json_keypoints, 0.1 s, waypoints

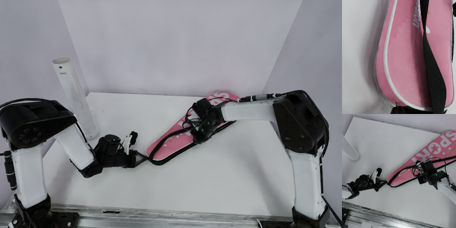R 363 -110 42, 25 21 -94, -62 79 1, 17. L 266 124 22, 43 -74 -52, -42 -68 61, 0. Camera -174 7 670, 75 1 -66, 3 -100 2
{"right": {"points": [332.8, -136.2, 155.6, 374.4, -125.0, 42.1, 351.5, -95.9, 42.6]}, "left": {"points": [214.4, 212.1, 84.2, 262.2, 117.0, 27.8, 270.5, 130.5, 15.6]}}

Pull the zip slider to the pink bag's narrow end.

{"right": {"points": [320.7, -121.5, 155.5, 361.3, -109.0, 42.3, 342.4, -84.8, 42.3]}, "left": {"points": [214.6, 212.6, 84.1, 262.5, 117.5, 27.8, 270.8, 131.0, 15.6]}}
